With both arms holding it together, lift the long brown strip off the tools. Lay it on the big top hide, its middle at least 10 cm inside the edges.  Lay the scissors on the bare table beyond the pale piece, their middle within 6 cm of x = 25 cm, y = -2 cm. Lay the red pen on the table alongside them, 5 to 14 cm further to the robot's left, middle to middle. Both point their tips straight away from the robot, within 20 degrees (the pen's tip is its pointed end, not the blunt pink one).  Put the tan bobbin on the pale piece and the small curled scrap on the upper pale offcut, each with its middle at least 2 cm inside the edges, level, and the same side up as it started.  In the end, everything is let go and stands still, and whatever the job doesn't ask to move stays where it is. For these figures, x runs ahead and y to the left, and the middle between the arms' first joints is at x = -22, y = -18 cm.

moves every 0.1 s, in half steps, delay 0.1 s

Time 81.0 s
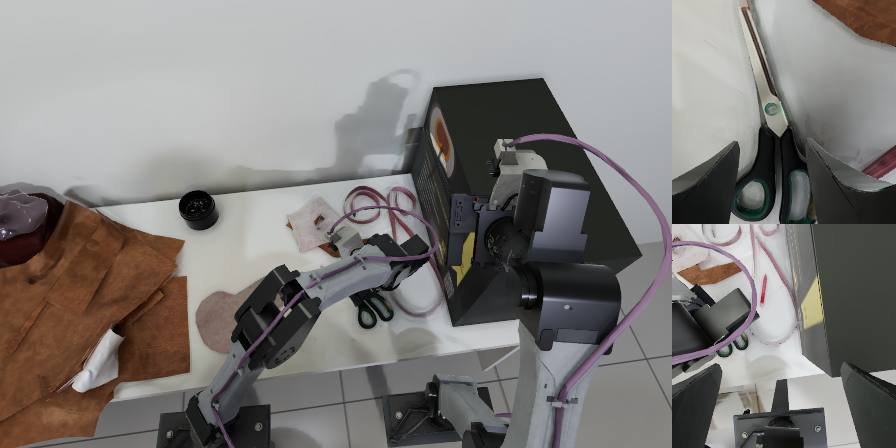C558 R548638334502567574600500498087 L506727346462583540574501568048

L504544490
L498536487
L491532484
L489526482495502505491
L489522482495502505491
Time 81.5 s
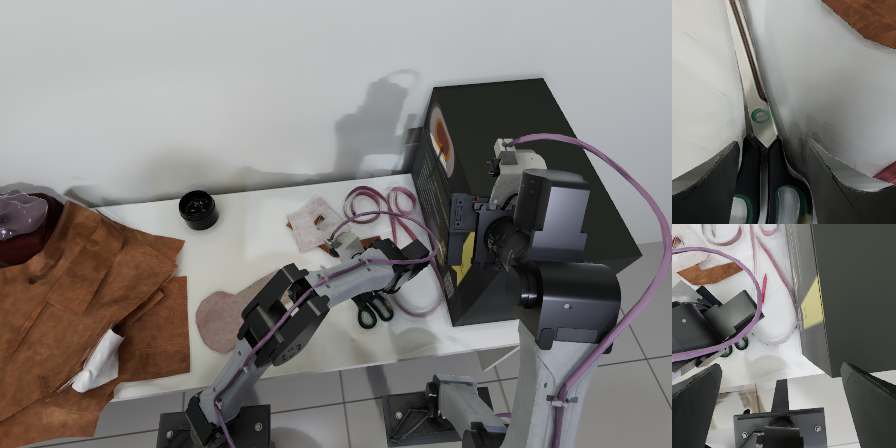C558 R548638334502567574600500498087 L508731347462583541571498570045

L489518482495502505495
L489518484495502505500
L489518482495502505500
L489518482495502505500
L492514486495502503461
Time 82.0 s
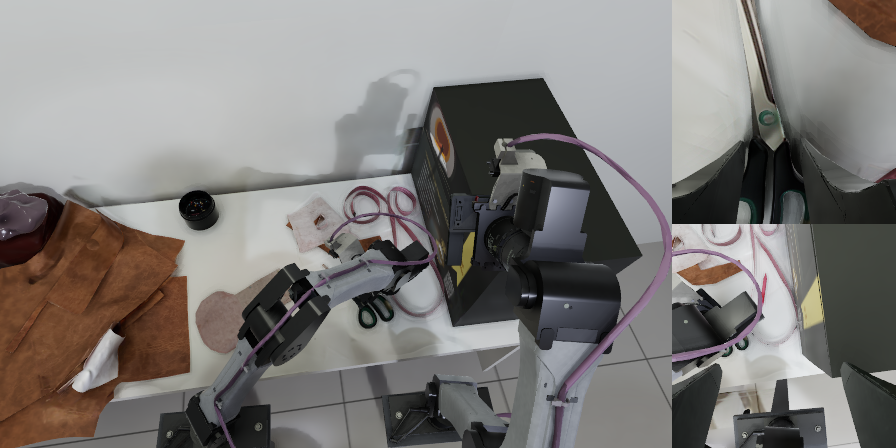C558 R548638334502567574600500498087 L508732346462583541572498570040

L492514486493500503461
L491512484493500503471
L493512484494500501471
L492512486494500501471
L491512484493500503490
L491512484493500503490
L493512484494500501490
L492512486494500501490
L490512486493500503490
L491512484491500503490
L492512486494500501490
L492512486494500501490
L503482496497500495490
L511454506502502490490
L513430508502502486490
L511408508505500485490
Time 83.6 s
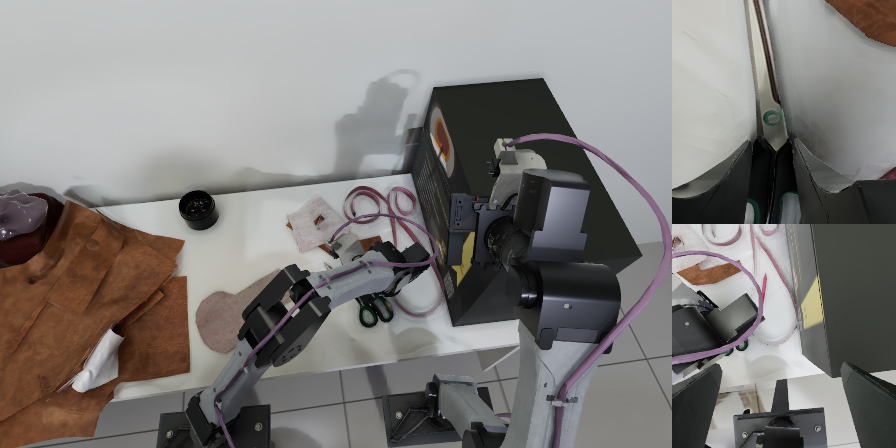C558 R548638334502567574600500498087 L507732346461583541572499570030

L510378512505502485490
L513356518509502485490
L493376531508508489490
L470408544506514491490
L426452562500524498490
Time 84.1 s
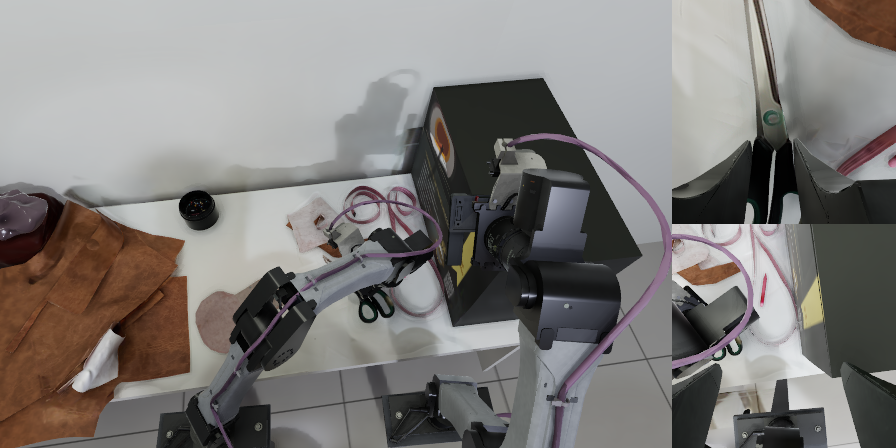C558 R548638334502567574600500498087 L506717347463583541574499568030

L394484573497532504490
L372490569495542507490
L371482565494548509490
L375470564495552507490
L379464564497554506490
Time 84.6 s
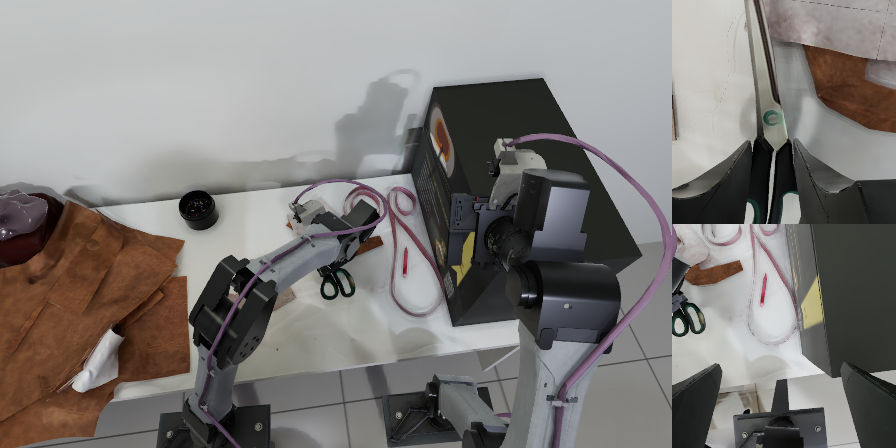C558 R548638334502567574600500498087 L482720363471584546584499555030

L380468562497556504490
L382472561497556504490
L386472563497558504490
L389472564498558502490
L397476565500558500490
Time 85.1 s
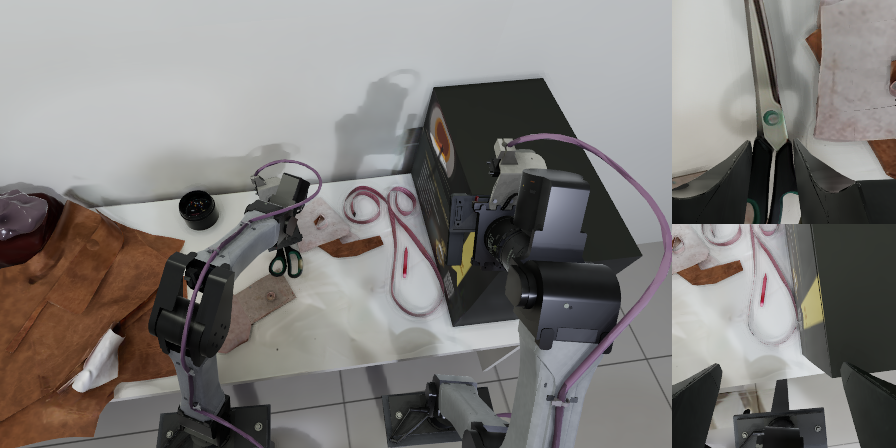C558 R548638334502567574600500498087 L456720377483585550595500532030

L403482566502556498490
L435508558504546499490
L463532548506538499490
L490536533507526497490
L499538516503518496490
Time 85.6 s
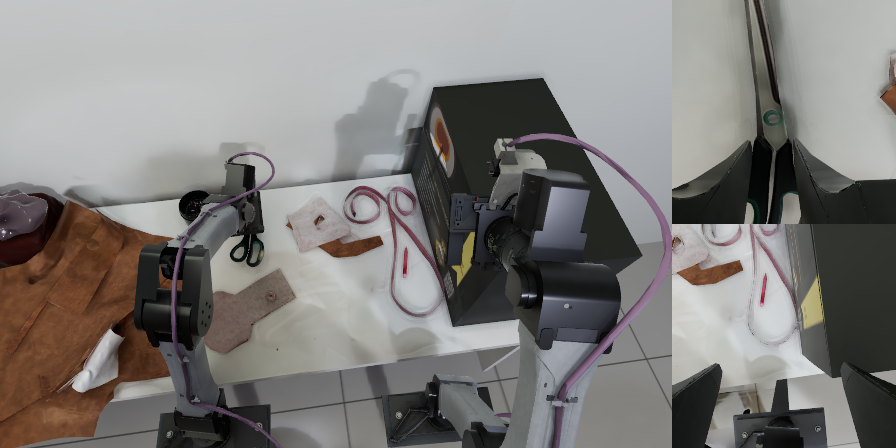C558 R548638334502567574600500498087 L440726387493584553599500512030

L502532502498512498490
L498524502500508498490
L497508506502506498490
L497498506
L495496503501504496517
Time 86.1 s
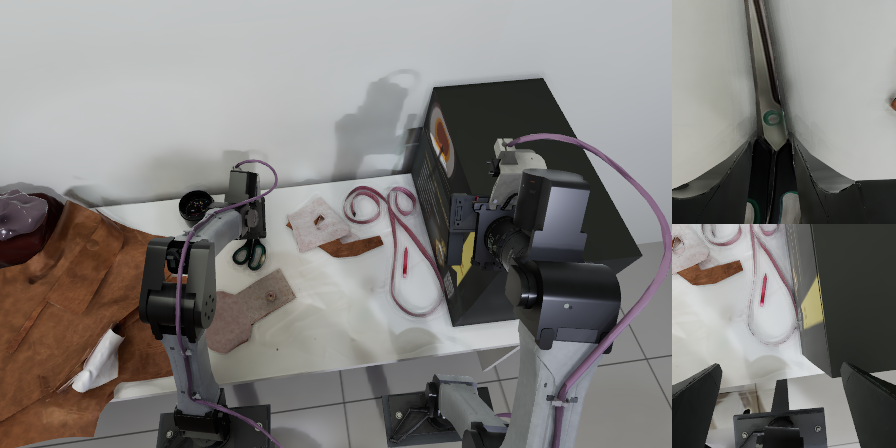C558 R548638334502567574600500498087 L441731386495585553600501508030

L495496503501504496517
L497496506503504496515
L495496505
L495496503
hold
